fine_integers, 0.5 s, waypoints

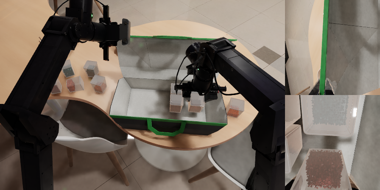R 395 -171 99, -1 -1 -100, -8 -100 1, 48. L 563 103 267, 58 -55 -59, -68 6 -73, 5. Camera 0 -1 704, 57 4 -82, 2 -100 -4
39501,-17111,9878,31309,-1325,-149,4803,56319,10285,26670,-15608,21613,-13223,494

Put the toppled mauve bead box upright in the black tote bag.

40957,-17160,6185,31293,-1357,-1705,3498,56326,10271,26696,-15603,21606,-13236,0
